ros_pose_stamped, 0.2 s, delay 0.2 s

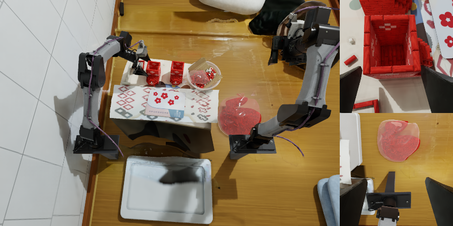R 271 -445 304, 46 1 -89, -1 -100 -2, 87. L 419 146 61, -19 -87 -45, -98 20 2, 87. Camera -240 6 991, 38 2 -92, 0 -100 -2
right_pose: {position: {x: 0.2714, y: -0.4454, z: 0.3042}, orientation: {x: -0.971, y: 0.008, z: -0.239, w: 0.006}}
right_gripper: {position: 0.0870}
left_pose: {position: {x: 0.4192, y: 0.1463, z: 0.0609}, orientation: {x: 0.541, y: -0.657, z: 0.324, w: 0.413}}
left_gripper: {position: 0.0870}

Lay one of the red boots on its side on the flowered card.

left_pose: {position: {x: 0.4192, y: 0.1472, z: 0.0678}, orientation: {x: 0.542, y: -0.659, z: 0.326, w: 0.407}}
